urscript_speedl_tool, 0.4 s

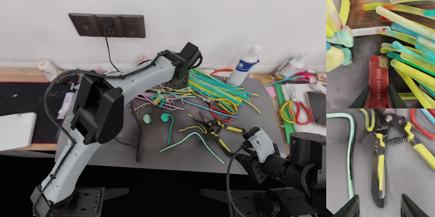R 248 485 89, -35 79 49, 81 0 58, 42. L 50 534 413, 4 88 48, 100 1 -10, 17. Camera 557, -1 89 46, 100 1 0

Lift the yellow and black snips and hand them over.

speedl(in_tool([0.000, 0.000, 0.000, 0.00, 0.00, 0.00]), a=5) # right
rq_move(145) # right
speedl(in_tool([0.018, -0.002, -0.081, 0.03, 0.15, 0.00]), a=5) # left
rq_move(255) # left
